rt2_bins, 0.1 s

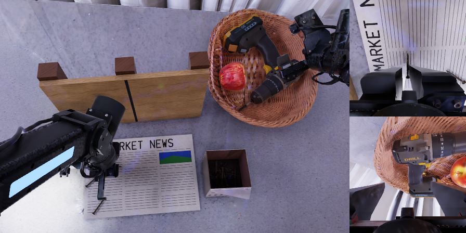R 570 -313 128, 63 9 -77, -36 91 -19, 83. L 326 142 28, 4 0 -100, -100 -2 -4, 5. Camera 143 0 709, 42 -1 -91, -1 -100 1

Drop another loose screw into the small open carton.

0 128 128 128 128 128 128 0 123 113 143 127 124 102 255
